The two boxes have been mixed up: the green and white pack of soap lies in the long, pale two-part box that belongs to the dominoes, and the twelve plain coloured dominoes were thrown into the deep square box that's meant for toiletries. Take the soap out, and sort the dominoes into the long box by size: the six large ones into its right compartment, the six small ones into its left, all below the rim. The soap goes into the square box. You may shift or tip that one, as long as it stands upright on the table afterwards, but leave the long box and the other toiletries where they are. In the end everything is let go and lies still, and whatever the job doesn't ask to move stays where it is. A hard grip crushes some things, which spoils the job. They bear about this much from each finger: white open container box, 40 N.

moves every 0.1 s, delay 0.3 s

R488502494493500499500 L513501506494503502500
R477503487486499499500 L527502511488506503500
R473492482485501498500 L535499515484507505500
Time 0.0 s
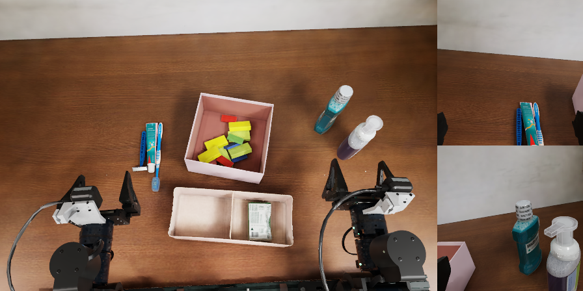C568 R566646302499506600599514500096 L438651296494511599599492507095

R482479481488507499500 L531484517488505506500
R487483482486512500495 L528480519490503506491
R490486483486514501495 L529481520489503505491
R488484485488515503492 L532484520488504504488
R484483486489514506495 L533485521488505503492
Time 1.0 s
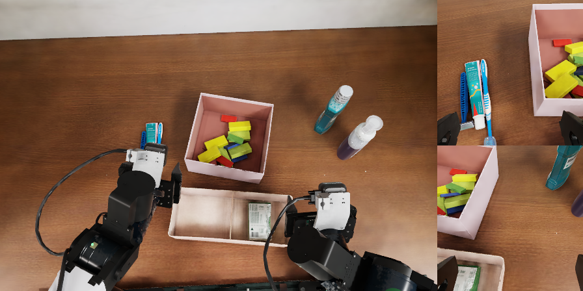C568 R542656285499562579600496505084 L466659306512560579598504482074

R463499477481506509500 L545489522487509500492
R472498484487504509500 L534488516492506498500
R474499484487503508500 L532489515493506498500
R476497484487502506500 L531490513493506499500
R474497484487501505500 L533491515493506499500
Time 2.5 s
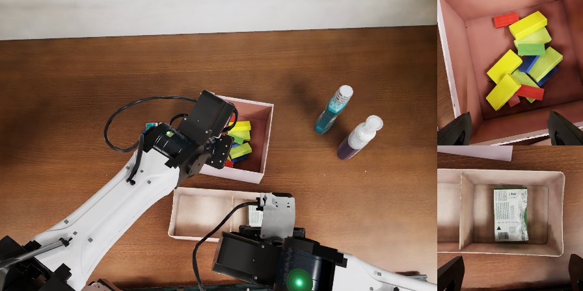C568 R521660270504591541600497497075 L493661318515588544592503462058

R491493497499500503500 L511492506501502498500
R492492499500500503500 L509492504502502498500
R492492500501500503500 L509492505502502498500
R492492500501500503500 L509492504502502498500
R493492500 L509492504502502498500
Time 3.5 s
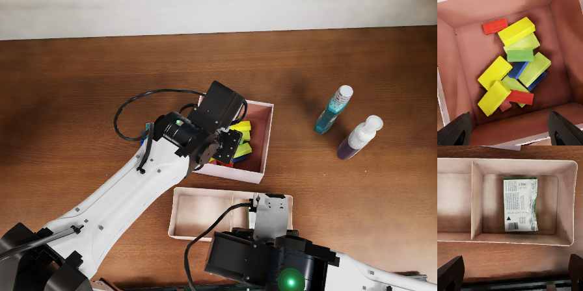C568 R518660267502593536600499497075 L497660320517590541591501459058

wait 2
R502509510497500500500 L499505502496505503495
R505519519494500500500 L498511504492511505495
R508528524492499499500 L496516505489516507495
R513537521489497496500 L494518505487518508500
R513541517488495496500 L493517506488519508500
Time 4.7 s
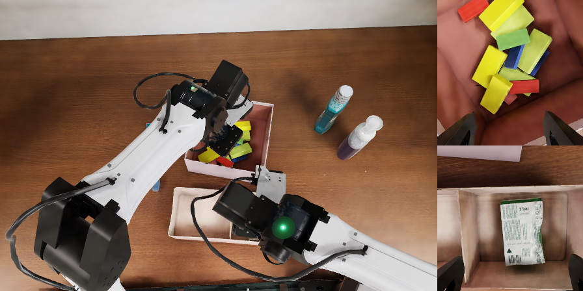C568 R519671280501597526600501493075 L497667322513598517577501436050

R509532489495497498500 L492517504488519507500
R509520492496498498500 L492518504488519507500
R507511495497499499500 L492519503488519507500
R507510496497499499500 L491519503488519507500
R507510495497499499500 L490519503488519507500
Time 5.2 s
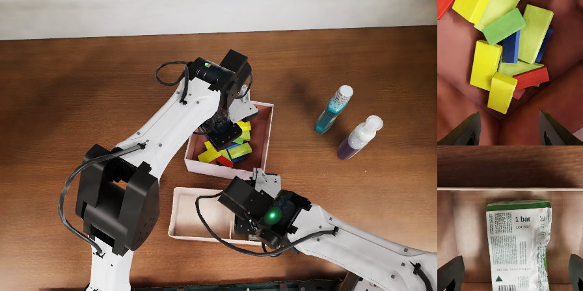C568 R520685280501598519600500496075 L497674323504600497559495419044

R507510495498499499500 L489519502488519508500
R506508496 L489526500492514506500
R504505499 L490532498497508504500
R502509500 L490524495498504503500
R501515500 L488515492497502504500
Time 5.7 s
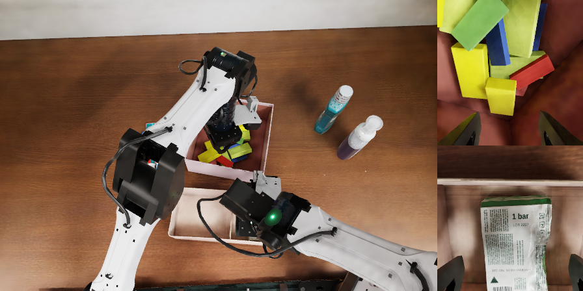C568 R521687279501599517600499497075 L496681323493597479539483409044

R502516499 L490506495498501503500
R502513498 L491504496
R501507499499500500461 L491504496498499503500
R501503499499500500461 L491504496498499503500
R501501500500500500482 L493504497
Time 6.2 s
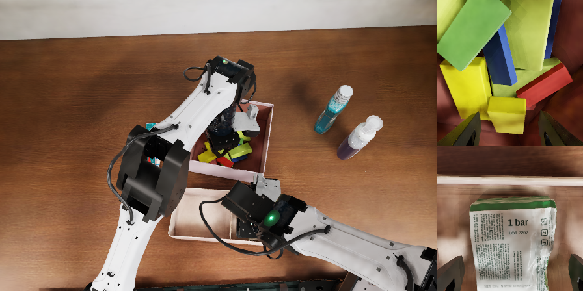C568 R521692279501599517600499497075 L495688323491597478534483408044

R501502500500500499488 L495503498
R499487501500500499488 L496503499
R497472502500500499488 L498504499
R492458506 L499505500
R484460512504500505490 L499503500
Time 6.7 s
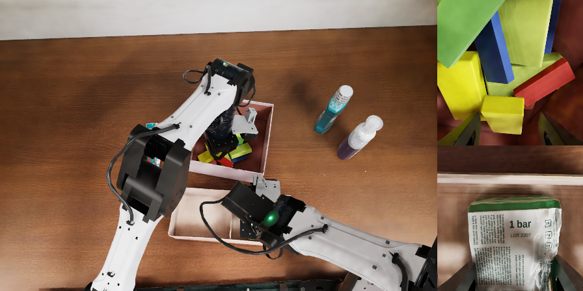C568 R521692279501599516600499497049 L493689322488596476534482408044

R490457513507502507490 L500503500
R505456509507503504490 L500501500
R512451509509505504490 L500501501
R505457513510504505490
R512462514510505503490 L500500500501500499470
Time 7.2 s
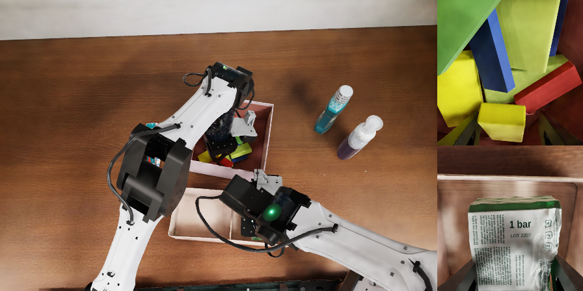C568 R523683278506599513600495497049 L493691321488596476534482408044

R522464513510505501490 L500500500501499499470
R530462513511506501490 L501500501501499499486
R521466513511504502490 L500500502501499500486
R522467513511503501490 L500500502501499500486
R527466512510503500490 L500501502
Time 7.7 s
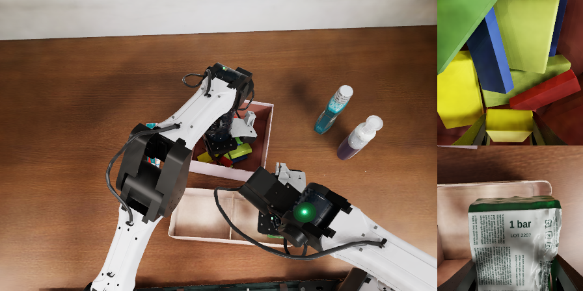C568 R531672278505598516599496490049 L493692321488596476534482408028

R533462512511504500490
R523467512511503500490
R524467511511502499490 L501493502501499497490
R529466510510503498490 L502486503502499495490
R535461511511504499490 L503479505503498493490
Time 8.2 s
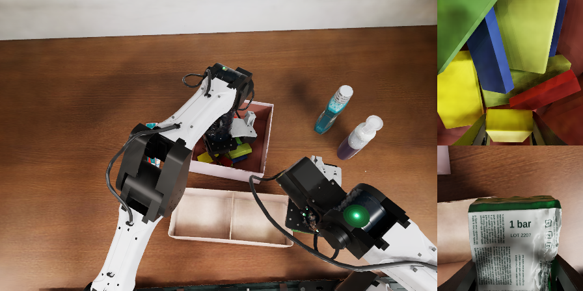C568 R544663280507597522598497482049 L493692321488596476534482408028

R526467510510502499490 L503478505503498493490
R534462510511502498490 L506467505505498487490
R545457508511504497490 L509458505507497481490
R555449508513505497490 L509449503508497476490
R555447508513503497490 L508445500509497474490
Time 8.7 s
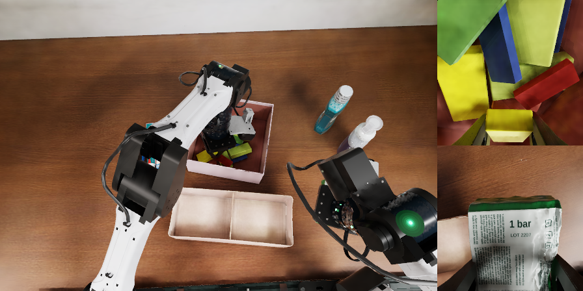C568 R555655282509596528597498475049 L493690322491597478535483408028

R554449506511501496490 L505447494508497473490
R551450505510499496490 L503450490507498473490
R530463504508494497490 L504464490503499481490
R508477504505491498490 L507477492501501488490
R495487504503491499490 L509488494499502492490
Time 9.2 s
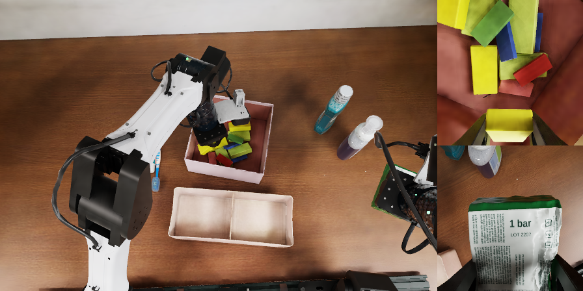C568 R581638285518591538590500457049 L493675324519598492537486408028

R496487503504495499490 L507492495499502495490
R498486502504497499490 L506490497500502495490
R498486501505498499490 L505491497500502496490
R498489501504499500490 L504491498500501497490
R499495500 L503492498
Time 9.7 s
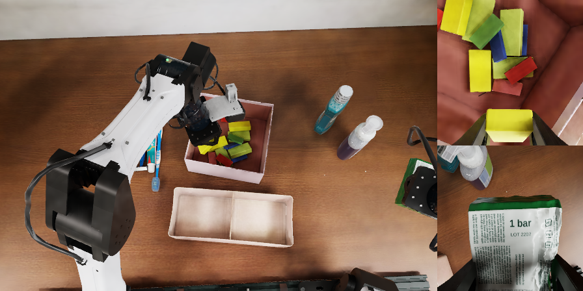C568 R586634285518590540592499461049 L493669323529596494537483408028

R500497500 L502492500
L501493501
L501496501
L501497502
L501497502
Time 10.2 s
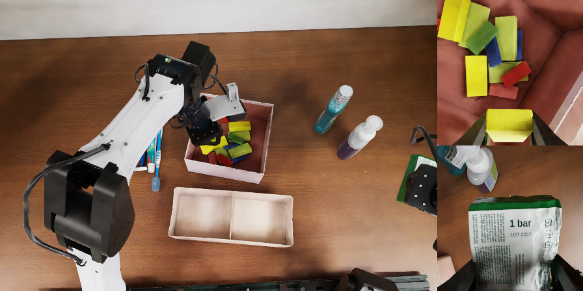C568 R585631286517589543593500463049 L494668322532595494535482408028

L501498502
L501499502
hold
hold
hold
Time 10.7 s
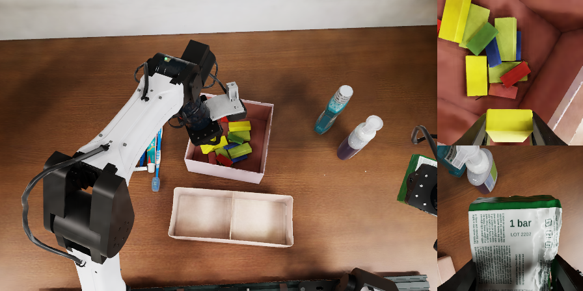C568 R586631286517588543593500462049 L494667322532594494535482408028

hold
L508490486502504502490
L516480472503509505490
L521476464504511506490
L523479464505511506490
L519489467504509507490
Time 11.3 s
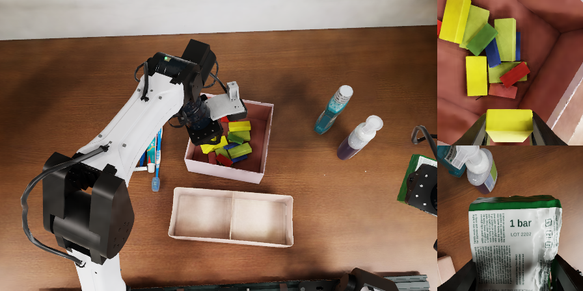C568 R586631286517588543593500462049 L495666321531595494534483407028

L516497466502508508490
L515504464502507509490
L514509462502507509490
L513515462501507510490
L512519464502507510490
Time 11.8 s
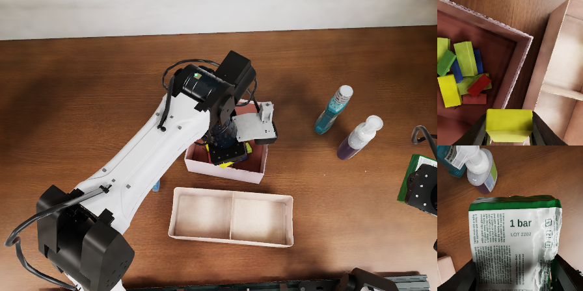C568 R586631286517588543593500462049 L507656307526596496518491402028

L511524466502507509490
L511528468503507509490
L509532471503507509490
L507536473504507509490
L502541478504506509490
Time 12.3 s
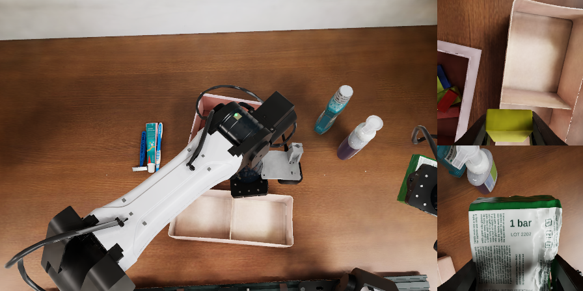C568 R586631286517588543593500462049 L515659291518598495504494400028

L498545481503506509490
L493548488502503508490
L490551491501501507490
L486554495500500507490
L484556495499500507490
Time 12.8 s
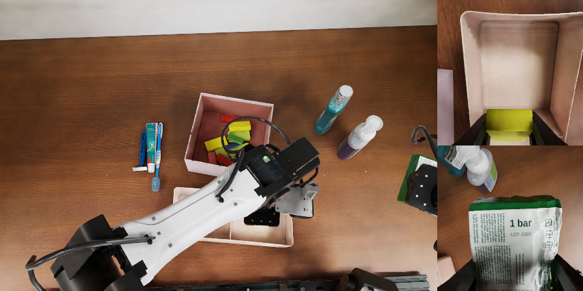C568 R586631286517588543593500462049 L520670282513599499493500400028

L485545495498500508490
L484533495497500508490
L488523497498499507490
L489521497499500506490
L489521496499500506490
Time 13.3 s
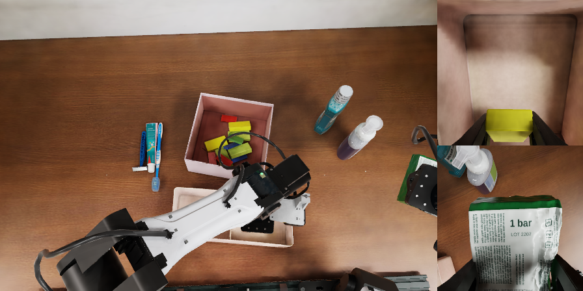C568 R586631286517588543593500462049 L519683281513599500492501400028

L489521497498500506490
L490518497498500506514
L494511498499500503511
L500484501500498500507
L505460504501496499500
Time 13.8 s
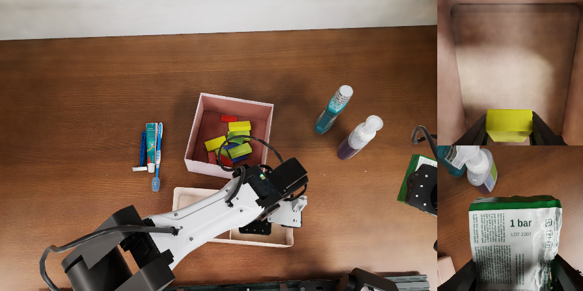C568 R586631286517588543593500462049 L518687280509600499492500400029

L506454510503489493500
L511456519507482486500
L505461521507478485500
L500465522506475485500
L496472520504475487500
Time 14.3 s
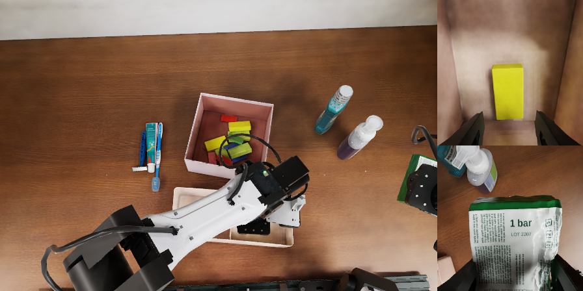C568 R586631286517588543593500462049 L516683280506600498497498400039

L495474520503474487500
L496475521503474487500
L495474521503474486500
L494474522503474486500
L494473522503474486500
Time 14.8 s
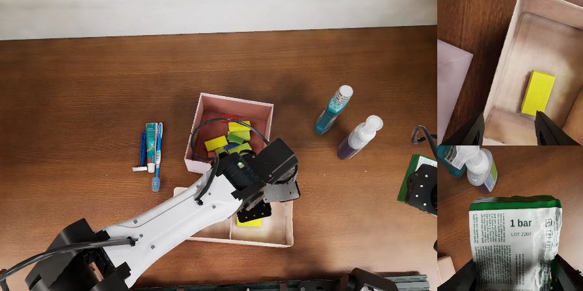C568 R586631286517588543593500462049 L516673289521597510526505403039

L494474522503474487505
L494474522504475487505
L490467533503481490512
L485459544502487493510
L487449556503493494509
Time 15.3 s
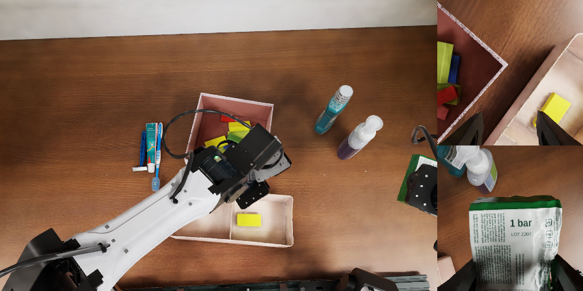C568 R586631286517588543593500462049 L515667298530593523554503416042

L492447560503498495505
L498466538502502496500
L503480519502503496500
L506489503501503497500
L507489501500503497500
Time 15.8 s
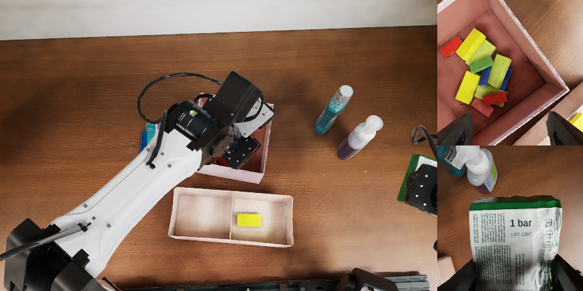C568 R586631286517588543593500462049 L508654317530591530568502427056

L506489501500502497500
L506489502501502497500
L505491501501501497500
L503494500
L501496500
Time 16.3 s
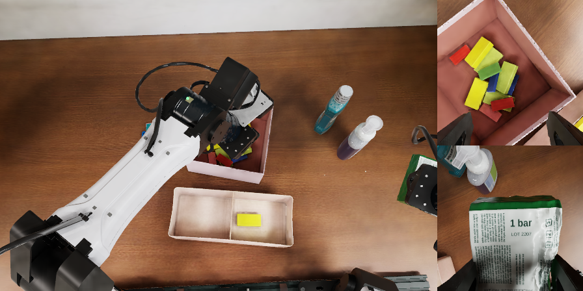C568 R586631286517588543593500462049 L508652319531590530567501426056

L501497500
hold
hold
hold
hold
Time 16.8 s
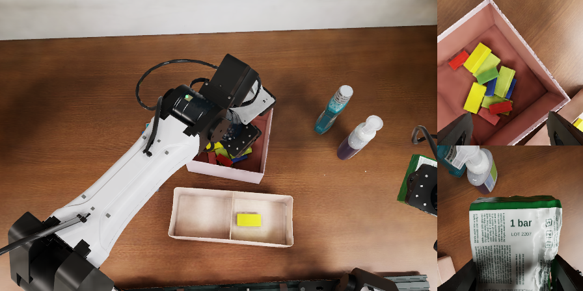C568 R586631286517588543593500462049 L509650320533590530566500425056

L496511505497493502500
L492523510493486504500
L490535513490479506500
L487541514489475508500
L487540516490473508500
L488537517491472508500
L490538518493476507500
L490540518495479506500
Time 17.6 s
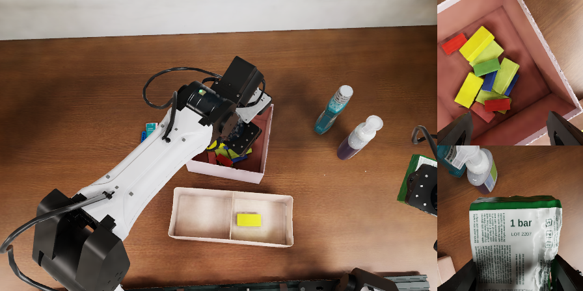C568 R586631286517588543593500462049 L508660322524594524577496437056

L493542519498486505500
L497541522500491503500
L499541519501494502500
L499541516501496502500
L496529510501496503500
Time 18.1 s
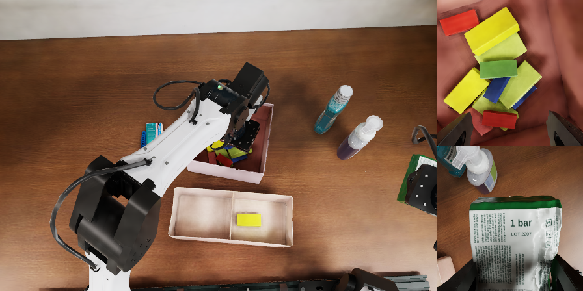C568 R586631286517588543593500462049 L507676327513597518590496456056

L492520503499497504500
L491513501499497504500
L492510502500497503500
L492511502500497503500
L492511502500497503500
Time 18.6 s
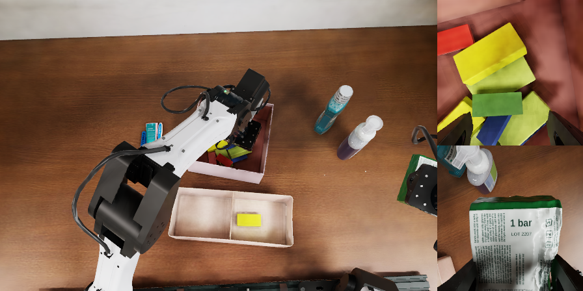C568 R586631286517588543593500462049 L509686332513597520591496458056

L492510501500498503500
L493508499
L495507498
L497505497
L499508498
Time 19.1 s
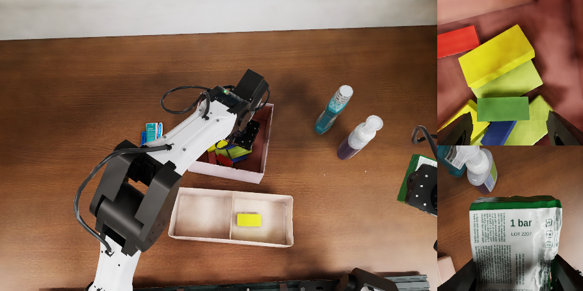C568 R586631286517588543593500462049 L508687333511597521591498460056

L500512499
L500512499
L500511498
L500506498499500500472
L500503499500500500472
